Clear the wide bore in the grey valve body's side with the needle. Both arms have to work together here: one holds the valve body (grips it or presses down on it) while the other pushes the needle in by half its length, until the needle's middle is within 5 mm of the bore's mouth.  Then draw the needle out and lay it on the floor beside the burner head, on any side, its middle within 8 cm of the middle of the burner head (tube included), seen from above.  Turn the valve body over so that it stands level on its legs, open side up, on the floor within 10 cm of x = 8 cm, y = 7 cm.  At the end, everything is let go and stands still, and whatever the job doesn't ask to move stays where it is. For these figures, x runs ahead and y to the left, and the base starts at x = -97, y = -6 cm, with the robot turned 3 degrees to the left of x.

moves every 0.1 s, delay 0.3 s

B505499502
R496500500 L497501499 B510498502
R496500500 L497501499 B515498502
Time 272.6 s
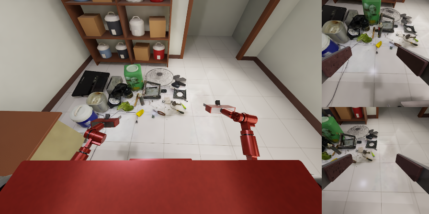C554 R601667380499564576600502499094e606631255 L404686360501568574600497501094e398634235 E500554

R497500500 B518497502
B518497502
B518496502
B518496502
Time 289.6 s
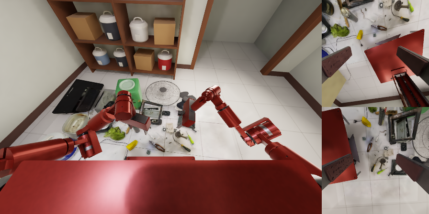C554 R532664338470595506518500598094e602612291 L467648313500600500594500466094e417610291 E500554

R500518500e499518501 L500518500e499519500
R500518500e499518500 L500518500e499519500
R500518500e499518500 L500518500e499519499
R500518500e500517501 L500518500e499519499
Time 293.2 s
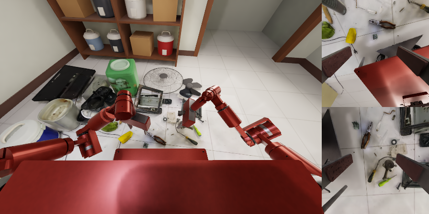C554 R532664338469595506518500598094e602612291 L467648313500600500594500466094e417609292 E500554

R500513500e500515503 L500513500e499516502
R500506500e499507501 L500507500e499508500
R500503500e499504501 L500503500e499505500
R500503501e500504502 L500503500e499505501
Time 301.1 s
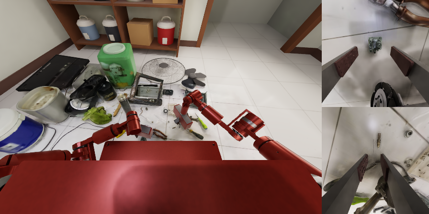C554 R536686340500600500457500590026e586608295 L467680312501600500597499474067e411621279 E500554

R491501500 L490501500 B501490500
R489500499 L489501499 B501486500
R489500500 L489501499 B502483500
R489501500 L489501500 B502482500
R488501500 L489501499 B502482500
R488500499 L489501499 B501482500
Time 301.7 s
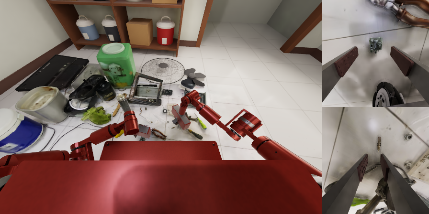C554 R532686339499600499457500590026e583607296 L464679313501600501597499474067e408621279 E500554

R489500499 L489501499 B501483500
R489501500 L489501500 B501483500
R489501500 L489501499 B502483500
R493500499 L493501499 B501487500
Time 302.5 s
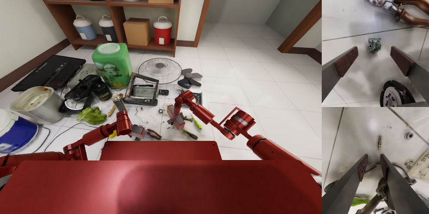C554 R525686339499600499457500590026e575605296 L457679312501600501597499474067e401622277 E500554

hold
R500503501 L499503500
R501505501 L499506500500499500500
R501507500500499499489 L499511500499498501500e510509486
R500509500500499499489 L500515499e513511483
R500510501500499500494 L501516498500499500493
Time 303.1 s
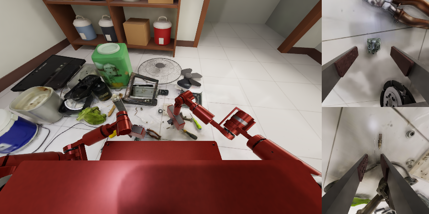C554 R525687339499600500457500590026e575605295 L457680312501600501597499474067e402623276 E500554

R500511501 L500515500500499500493
R500509500 L500514500500499500493
R500507500 L500513500500500500495
R500505500 L500509500
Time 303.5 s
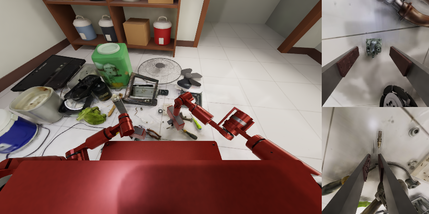C554 R525691340500600500456500590015e574605295 L456687312501600500597499476061e405625272 E500554

R500503500 L500506500
L500503500
Re498504496
Re498504496
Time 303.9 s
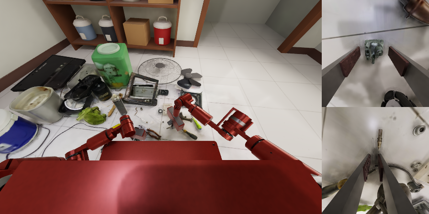C554 R525693340500600500456500590015e573605294 L457690312501600500597499476057e404625271 E500554

hold
hold
hold
hold
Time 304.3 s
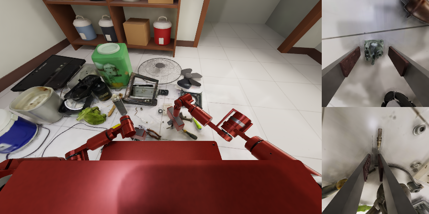C554 R525693340500600500456500590015e572605294 L457690312501600500597499476057e404626271 E500554

hold
hold
R499501499501500500495
R499502498500500500495 L500501500
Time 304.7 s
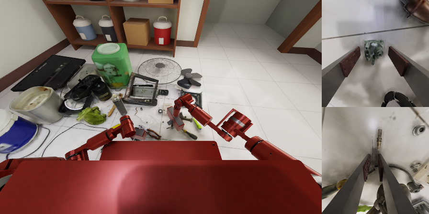C554 R525693340500600500456500590015e572606294 L456690312501600500597499476057e404626271 E500554

R498503497 L500502501500500500460
R497503496 L500502501500500500460
R497503497 L500501500500500500460
R498503498 L500501500500500500463
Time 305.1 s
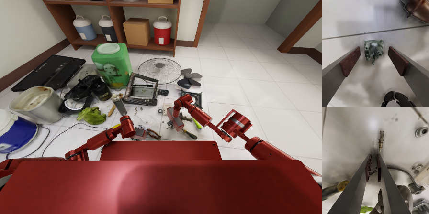C554 R525694339500600499456501590010e572606293 L456691312501600500597499476041e405626271 E500554

R499502499 L500501500500500500463
R499502500 L500501500500500500463
R499502500
hold
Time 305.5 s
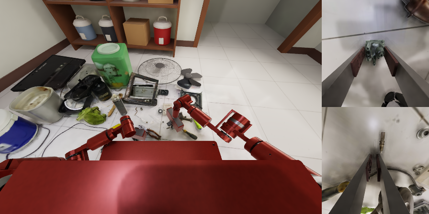C554 R524694339501600500455500589009e571606293 L456691312501600500597499476038e404626271 E500554

R500504496
hold
R500500500 L500500500 B500500500
R500500500
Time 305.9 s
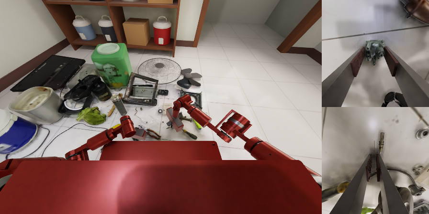C554 R524694339500600499456501590009e571606293 L456691312501600500597499476038e405626271 E500554

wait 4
R499500500
R499501500
R498501499
R497501499
R497501499
R498502499
R499503499
R500503500
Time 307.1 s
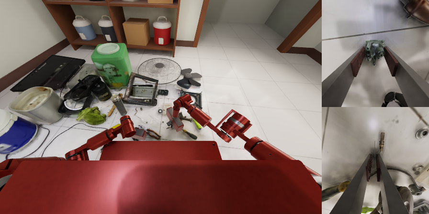C554 R524693339500600499456501590009e571606293 L456691312501600500597499476038e405626271 E500554

hold
R500501500
R499501500
hold
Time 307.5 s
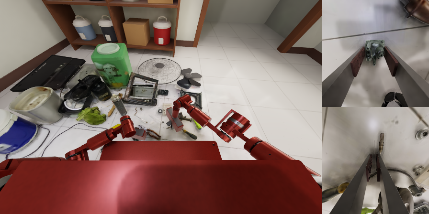C554 R524694339500600499456501590009e571606293 L456691312501600500597499476038e405626271 E500554

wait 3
R500502500
R500502500
hold
hold
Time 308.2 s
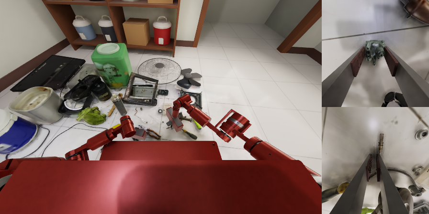C554 R523694339500600500456500590009e571605293 L456691312501600500597499476038e405626271 E500554

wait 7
R500501500500501500492
R500501500500501500492
R501502498
hold
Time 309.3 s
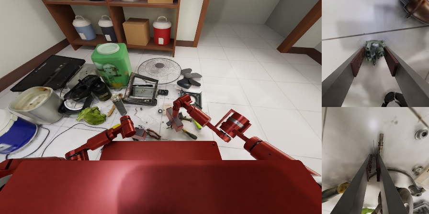C554 R523694339500600500456500590000e570605293 L456691312501600500597499476038e405626271 E500554

hold
hold
hold
L499499500
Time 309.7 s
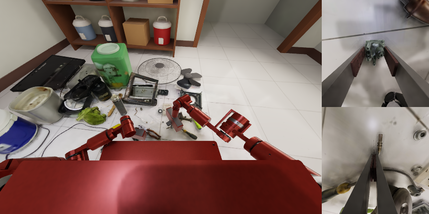C554 R523694339500600500456500590000e571606293 L456691312500600500597500476038e404625272 E500554

R500500500 L499497501
R500489500 L496485505
R500478499 L493474508
R502470497 L490468513
R504465494 L489466516
R504472494 L491473514
R503480496 L493480510e504497506
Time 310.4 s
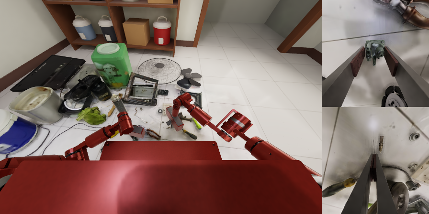C554 R524686338500600500456500590000e573606294 L453681315500600500597500476038e404624275 E500554

R502491498 L496490505e505500501
L500498502
hold
hold
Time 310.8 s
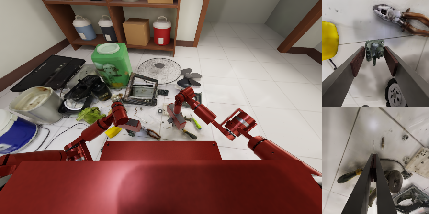C554 R525677336500600500456500590000e577606295 L449673320500600500597500476038e404621279 E500554

hold
R499495500499502501500 L500495500500500499490
R498490500498505501500 L500490500500500497490
R496480500496511503500 L500480500499500494490
R495472499494515504500 L501471500498499492490
R494468499493517505500 L504465502498499489490
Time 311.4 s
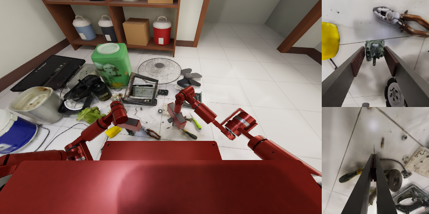C554 R525675336500600498460501591000e577605296 L450670320502600500597498476038e404621279 E500554

R494467499493518505500 L506461505498499487490
R494466499493518505500 L511463509498499484490
R494466499493518505500 L515467513498499482490
R493466499493518506500 L518470516497498481490
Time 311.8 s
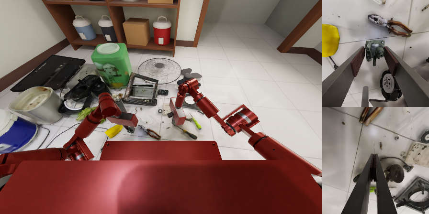C554 R522662335491599490484509598000e576601299 L451656321517598497596482478038e403619281 E500554

R493466499492518506500e496494503 L521472518497498480490
R494466498492518505500e495494502 L522472519497499480490
R492466497492519505500 L522472519497499480490
R491466497493519506500 L522471519497498479490
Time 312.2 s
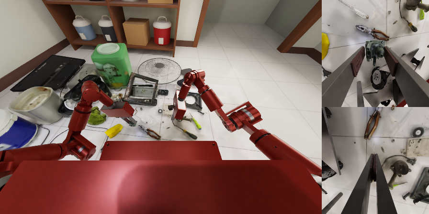C554 R519647335479596482510520597000e576597301 L458643327544590494588456481038e403616285 E500554

R491467496493519506500 L521472518497498479490
R491467495492520506500 L521472518497498480490
R490466495492520506500 L521471519497498480490
R490466495492520506500 L522471519497499479490
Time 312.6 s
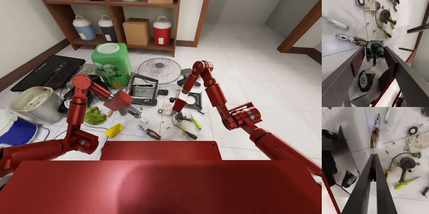C554 R516632333466592480536533587000e575595302 L467631335569572492570430485038e405613288 E500554

R490467495492520506500 L521471518497499479490e499494507
R490467496492520506500 L521471519497498479490e499494506
R490467496492519506500 L521471519496498480490
R491467495492519506500 L520472516496499480490
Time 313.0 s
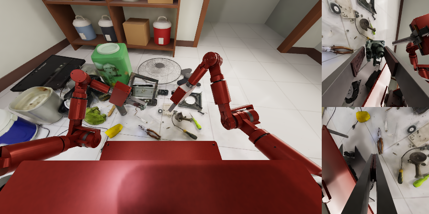C554 R512617331452586482558546567000e573594302 L477618343588547490546412490038e408611290 E500554

R491466495492520506500 L520473513497499479490
R490467495492520506500 L519477507497498479490
R490468496492520506500e495497500 L519480502497498480490e506507492
R490477499493519505500e499500500 L517485498497499481490e504510490
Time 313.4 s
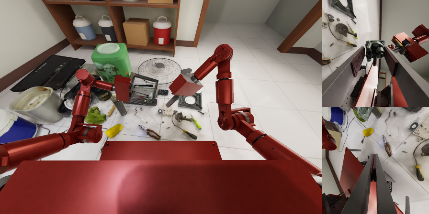C554 R508603329440579488570559541000e569594300 L485607350598518491518402495038e410609291 E500554

R490485502494517505500 L515488495497499482490
R490497506494516505500 L511491495497499486490
R489506509494514504500 L508493496498499490490
R492508507496510503500e507511497 L505496498499499495490e495504497
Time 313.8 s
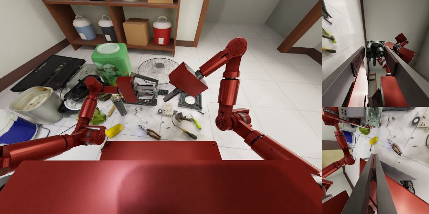C554 R503592329432573498573568512000e567594299 L492600350599489493489401499038e414611289 E500554

R495506504498506502500e511508500 L502498500e489503500
R499504503
hold
hold
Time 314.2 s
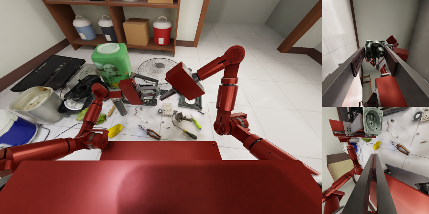C554 R500594332429570504570571497000e566597297 L495597349598480495480402501038e416613287 E500554

hold
R498502500
R496504500
R493508501
R491510502e507504501
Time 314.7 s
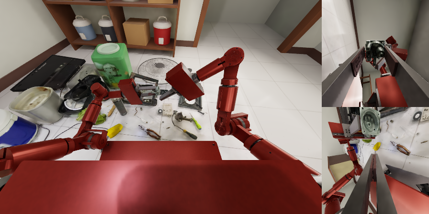C554 R500595332429570505570572496000e568598296 L495597349598480495480402501038e414613287 E500554

R490511502e509504502
R491511502
R493508501
R495506501
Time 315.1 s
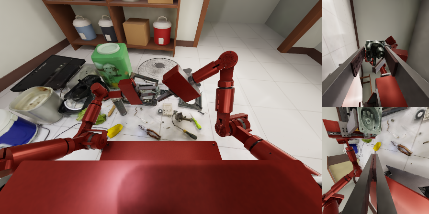C554 R496598333429570505570572496000e568599296 L495597349598480495480402501038e414613287 E500554

R498503500
R500502500e506500503
Re506500503
hold
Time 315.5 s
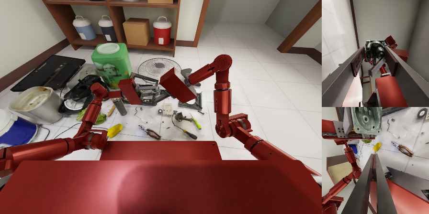C554 R494601333429570505570572496000e569600296 L495597349598480495480402501038e414613287 E500554

hold
hold
R499500501
R499499502
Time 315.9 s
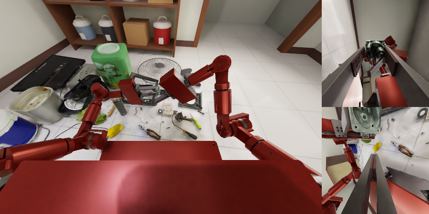C554 R494601333429570504570572496000e570601296 L495597349598480495480402501038e414613287 E500554

R500500504
R500500506
R500500508e509496507
R501500508e510496508
R502501508
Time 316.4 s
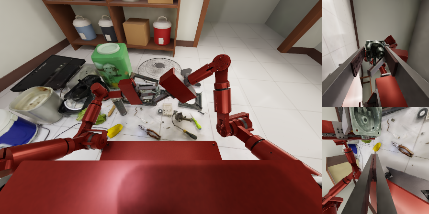C554 R493601334429570504570571496000e571600297 L495597349598480495480402501038e414613287 E500554

R501501508
R500500506
R500500504
R500501503
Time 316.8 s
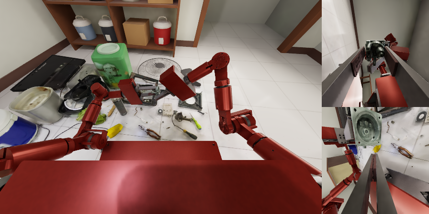C554 R494601338429570504570571496000e573598299 L495597349598480495480402501038e414613287 E500554

hold
hold
hold
R500500498
